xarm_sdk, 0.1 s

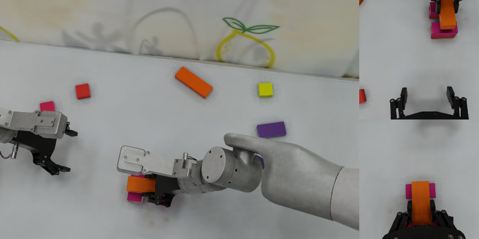R 348 86 64, 0 57 -82, 100 1 1, 29. L 399 269 70, 0 -61 -79, -100 0 0, 70. Camera 157 5 1023, 33 4 -94, 12 -99 0
right.set_servo_cartesian([348.0, 85.8, 63.8, 179.3, -34.7, 90.8])
right.set_gripper_position(350)
left.set_servo_cartesian([399.2, 268.5, 69.9, -180.0, -37.5, -90.0])
left.set_gripper_position(841)

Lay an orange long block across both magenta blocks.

right.set_servo_cartesian([348.4, 84.6, 58.8, 179.4, -34.7, 90.7])
right.set_gripper_position(247)
left.set_servo_cartesian([399.5, 268.8, 70.0, -180.0, -37.4, -90.0])
left.set_gripper_position(850)
